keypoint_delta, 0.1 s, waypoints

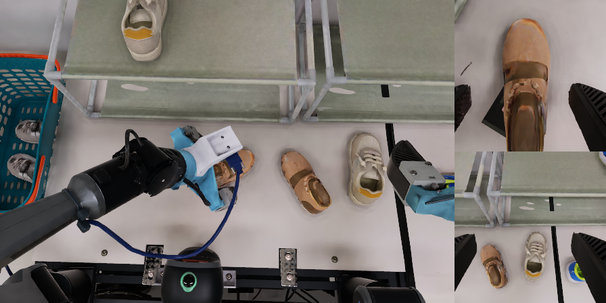R 273 371 111, 2 67 74, 100 -2 -1, 96. L -20 643 156, 37 91 21, 48 1 -88, 97. Camera 846, 0 96 29, 100 0 0

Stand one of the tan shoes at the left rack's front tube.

L504520501498500502501502494
